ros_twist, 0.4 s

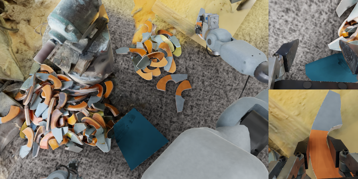R 395 -694 108, 50 -40 -77, -63 -78 -1, 30. L 289 203 194, 10 -12 -99, 77 -61 15, 65. Camera 118 53 1448, 20 -20 -96, -71 -70 0

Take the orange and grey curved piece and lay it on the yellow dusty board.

right_twist: {linear: {x: 0.002, y: -0.028, z: -0.027}, angular: {x: 0.00, y: 0.00, z: 0.00}}
right_gripper: {position: 0.000}
left_twist: {linear: {x: -0.002, y: -0.001, z: -0.001}, angular: {x: 0.00, y: 0.00, z: 0.00}}
left_gripper: {position: 0.065}
